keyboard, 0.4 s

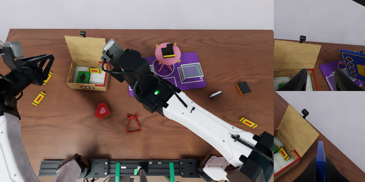R -67 481 317, -47 35 81, 73 -36 58, 9. L -283 449 279, 45 27 85, 86 -39 -32, 32. Camera 793, 1 94 35, 100 -1 0

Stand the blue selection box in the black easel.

R> d22 r3 w1 k6 q1 j6 x9 L> r1
